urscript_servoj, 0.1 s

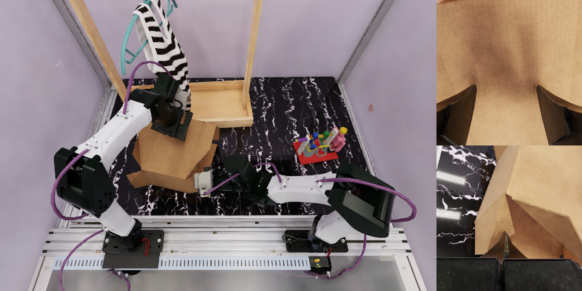R joints 61 90 38 28 -17 -39, 181 85 115, 16 91 -38, 89 4 46, 0. L joints -22 95 84 -56 1 0, 333 178 159, 36 -14 -92, -36 -93 1, 77. Camera -118 7 853, 51 2 -86, 0 -100 -2
servoj([1.0568, 1.5647, 0.6587, 0.4920, -0.3051, -0.6742]) # right
rq_move(255) # right
servoj([-0.3774, 1.6614, 1.4623, -0.9805, 0.0088, -0.0067]) # left
rq_move(31) # left

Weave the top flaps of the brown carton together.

servoj([1.0447, 1.6204, 0.6722, 0.5393, -0.3243, -0.6757]) # right
servoj([-0.3775, 1.6608, 1.4510, -1.0086, 0.0056, -0.0053]) # left
rq_move(29) # left
